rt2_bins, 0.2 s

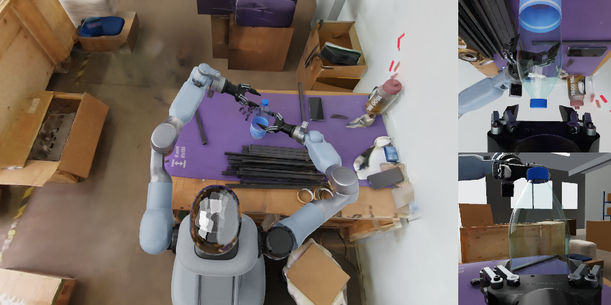R 652 -186 171, 42 91 0, 91 -42 0, 87. L 653 -157 310, -9 -92 -37, 100 -10 0, 66. Camera -109 -27 1234, 45 0 -89, 4 -100 2

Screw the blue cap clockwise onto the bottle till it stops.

0 128 128 134 128 128 128 141 124 146 135 128 128 128 89
